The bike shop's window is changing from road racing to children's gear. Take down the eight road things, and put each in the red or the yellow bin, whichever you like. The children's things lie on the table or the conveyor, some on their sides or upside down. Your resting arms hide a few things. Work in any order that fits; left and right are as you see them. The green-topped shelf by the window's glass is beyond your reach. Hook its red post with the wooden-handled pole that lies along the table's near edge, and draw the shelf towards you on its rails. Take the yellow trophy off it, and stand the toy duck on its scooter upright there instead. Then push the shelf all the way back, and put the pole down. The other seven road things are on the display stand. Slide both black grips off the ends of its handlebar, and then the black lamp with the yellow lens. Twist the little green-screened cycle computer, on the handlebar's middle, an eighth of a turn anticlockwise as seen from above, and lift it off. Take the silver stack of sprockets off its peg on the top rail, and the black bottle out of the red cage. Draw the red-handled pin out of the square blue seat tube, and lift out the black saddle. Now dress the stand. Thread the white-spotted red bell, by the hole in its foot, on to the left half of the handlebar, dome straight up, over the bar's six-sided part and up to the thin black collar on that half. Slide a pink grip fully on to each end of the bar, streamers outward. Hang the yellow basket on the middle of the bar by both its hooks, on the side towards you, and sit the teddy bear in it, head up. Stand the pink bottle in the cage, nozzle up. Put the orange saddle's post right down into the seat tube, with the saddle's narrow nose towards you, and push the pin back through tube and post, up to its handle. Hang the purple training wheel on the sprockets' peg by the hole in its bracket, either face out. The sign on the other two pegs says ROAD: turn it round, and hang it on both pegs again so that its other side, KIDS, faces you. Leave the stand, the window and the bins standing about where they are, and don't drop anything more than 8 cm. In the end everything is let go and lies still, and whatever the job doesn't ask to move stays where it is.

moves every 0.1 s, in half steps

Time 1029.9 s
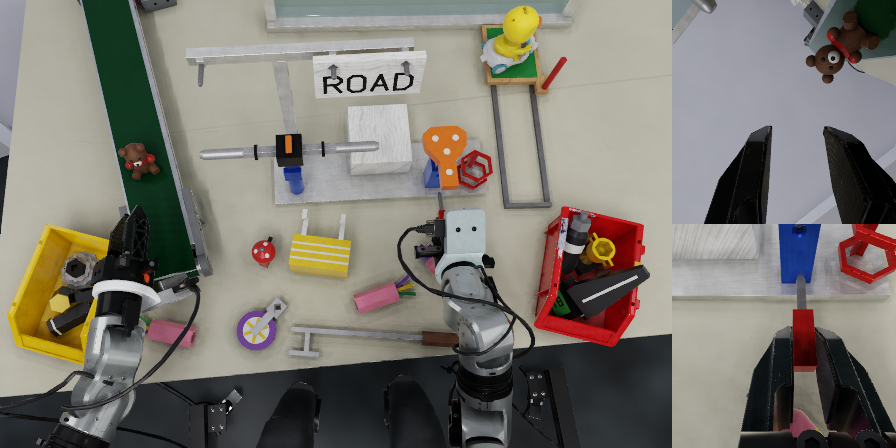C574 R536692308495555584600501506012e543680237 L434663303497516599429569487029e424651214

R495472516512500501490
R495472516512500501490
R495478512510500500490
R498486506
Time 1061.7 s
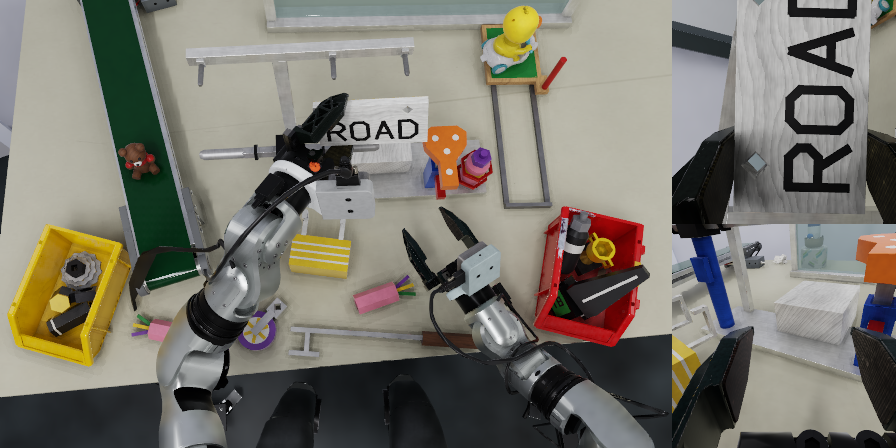C574 R526680304444496583583508556060e573659232 L502640322556518581514594469062e455659256

R447492480498454506511 L507532468463520470490
R453492480498454506508 L507530468463520470490
R459490478496454508511 L510534462459522466490
R461486478495454512507 L508538460456524462490
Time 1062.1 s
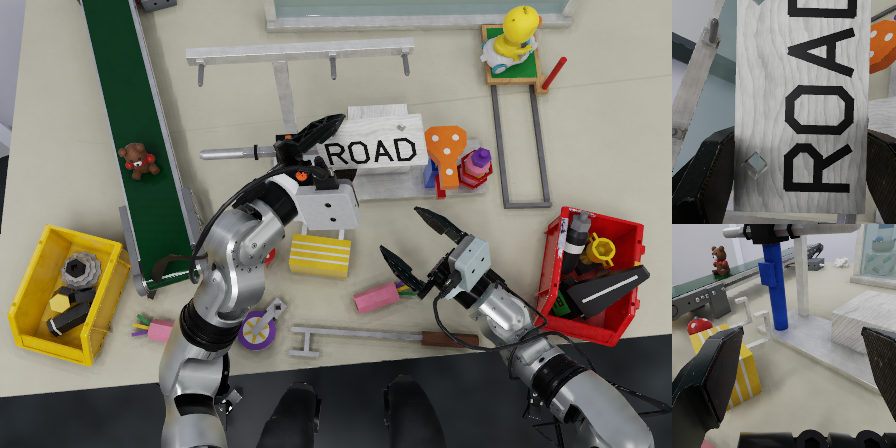C574 R517677300423494563563510577073e572658234 L503645317568523570526581448062e455663253

R463478476493454518505 L506540454450526458490
R467472476491454526500 L506540450446528455490
R471464473488454534500 L504540446446528455490
R473460473486456539500 L505540444446528455490
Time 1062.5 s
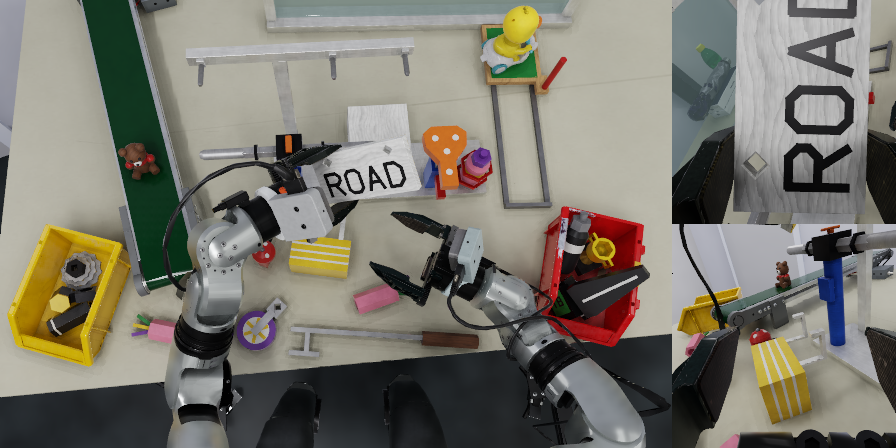C574 R512672295409484539536521591076e570658238 L502652309582522553535553423062e455669250

R479458473484460541500 L505538444446528455490
R483460475484464543500 L505536442446528453490
R485462479484466541500 L503538442446528453490
R485462481484470541500 L501538440444528451490
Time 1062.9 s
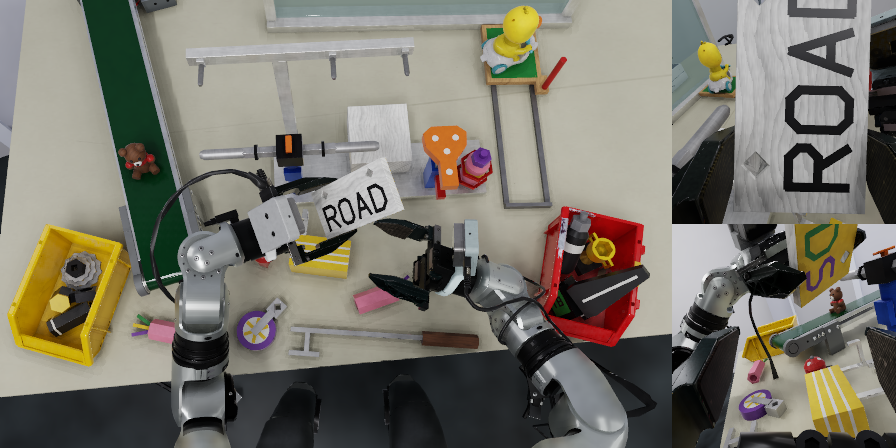C574 R508666290409465521509534594076e567661240 L501659301593512536533516407062e456674244

R485466487484474535500e476526509 L501536438446526452490
R481470487484476533500e474530507 L501534436444526449490
R488480493491484522500 L501530440448524452490
R494490496496492510500 L501528442450522454490
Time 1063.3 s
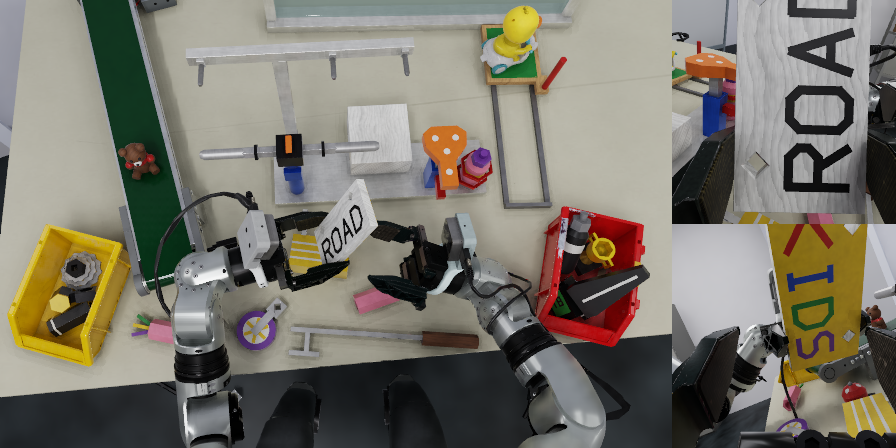C574 R506662288413452514492540591076e564665241 L500665292597495525523478405062e458679238

R498496500 L500522450460518460490
R494496498 L502516456467516466490
R494498498 L505506470481512479490
R494498498e494510496 L509502480491510488490e492502490
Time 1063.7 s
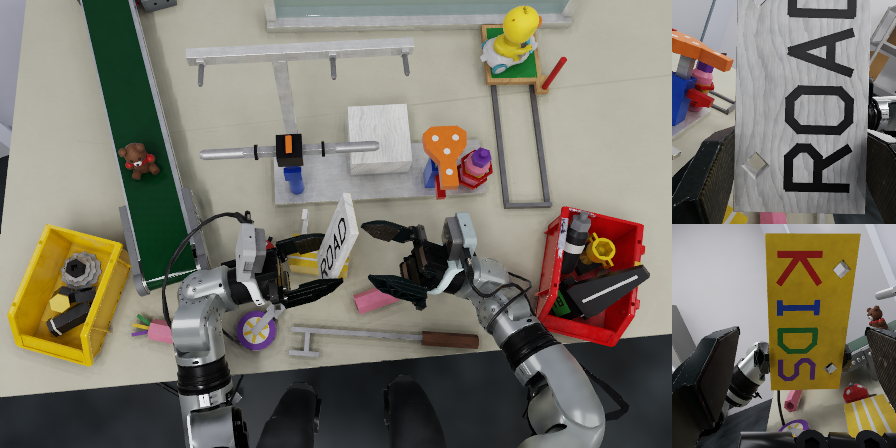C574 R506662288414451514491541591076e563665241 L499668287596483522514460410062e459681234

R496498498 L509500484496508494490e490500494
L511502486496508496490
L511502486498508496490
L511502486498506496490
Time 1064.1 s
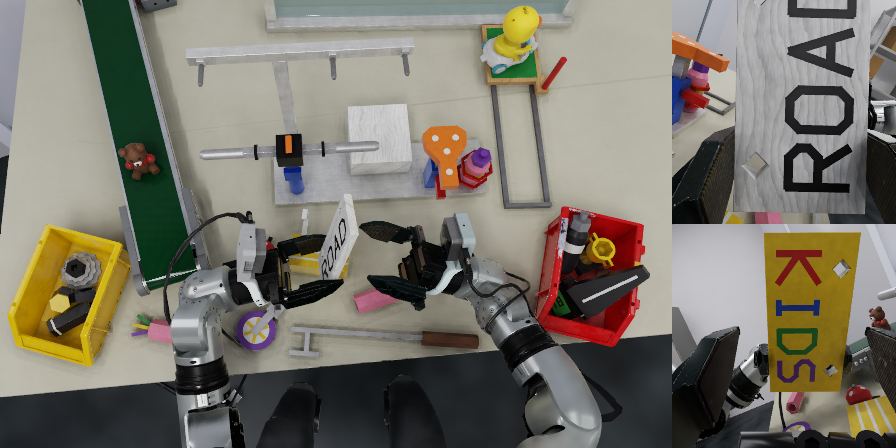C574 R506662288414451514491541591076e563666241 L499668287596482521512459410062e458681234

L507502488498506498490
L504500492
L504498496
hold
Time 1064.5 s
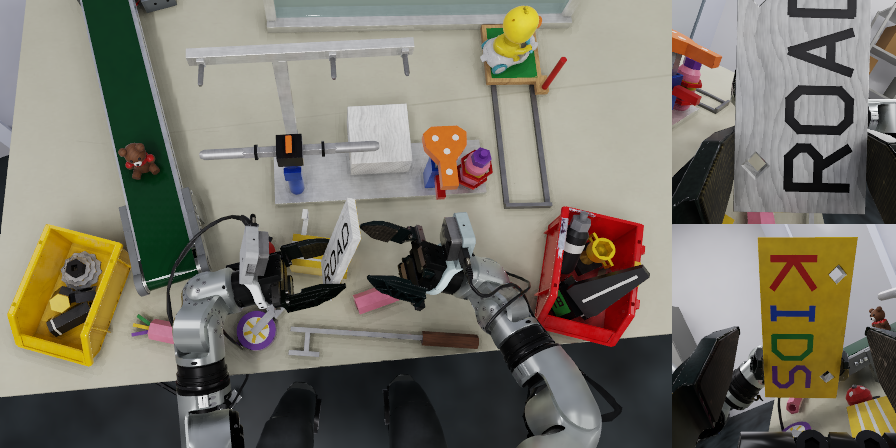C574 R506661288414451513491541591076e563666241 L500668286596482519510458410062e458681233

hold
hold
R484496503
R472490507498500502500
R474490505
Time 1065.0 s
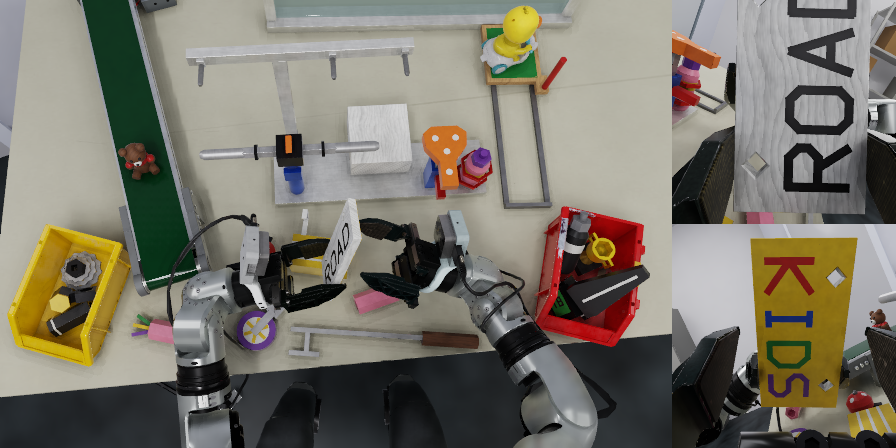C574 R503660289414450514491541591076e562666242 L500668286596481519510458410062e458681233

R476492503
R478492501
R476490501
R484492501e490510502
